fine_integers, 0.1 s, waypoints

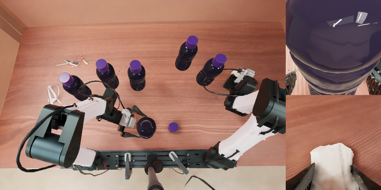R 394 -454 16, 76 -42 -50, -48 -88 0, 44. L 143 47 93, -32 -90 -31, -94 34 0, 91. Camera 58 28 787, 31 1 -95, -2 -100 -2
39417,-45425,1619,24420,-6252,14101,4448,14287,4691,9306,11281,-16155,8273,9098

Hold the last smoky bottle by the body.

39467,-45450,5762,24292,-6223,14239,3952,13915,4191,8886,11012,-15859,8005,9108
